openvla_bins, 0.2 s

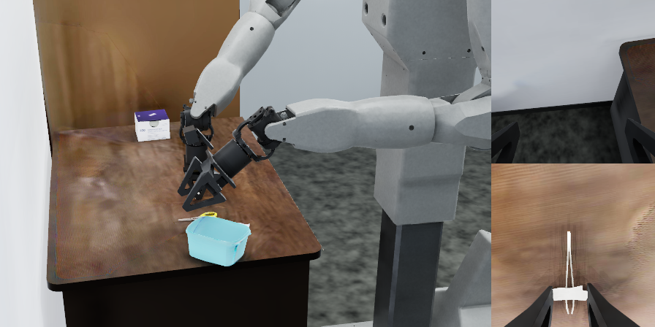R -125 77 1970, 0 91 40, 11 40 -91, 28. L -114 66 1450, -76 65 5, -16 -26 95, 89. Base. Camera 883, 0 -92 -40

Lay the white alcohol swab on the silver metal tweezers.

127 127 128 129 128 128 64 128 128 128 128 128 128 252 128 128 128
